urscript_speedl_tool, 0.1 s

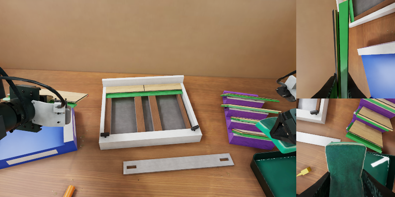R 337 383 293, -14 92 37, 96 4 28, 45. L -252 372 374, 13 51 85, -8 86 -50, 12. Camera 590, 2 69 72, 100 -3 0

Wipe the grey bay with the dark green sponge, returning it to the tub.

speedl(in_tool([-0.121, 0.062, 0.018, 0.03, -0.02, -0.03]), a=5) # right
rq_move(163) # right
speedl(in_tool([0.000, 0.000, 0.000, 0.00, 0.00, 0.00]), a=5) # left
rq_move(255) # left
